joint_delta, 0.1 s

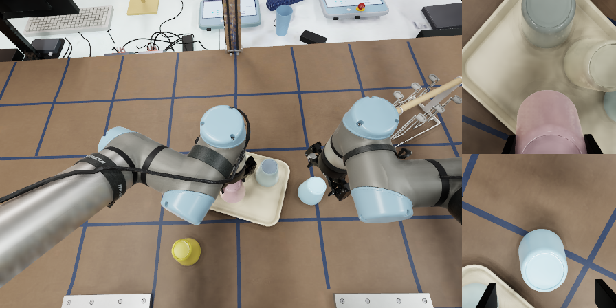R joints 91 -94 128 -124 -90 63, 399 -237 126, 0 0 -100, -89 -45 0, 88. L joints -118 -103 -110 -57 90 -55, 396 7 125, 0 0 -100, 45 -89 0, 61. Camera 181 -22 795, 42 4 -91, -2 -100 -5

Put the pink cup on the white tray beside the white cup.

R499520519462500499499 L498485488526500498460
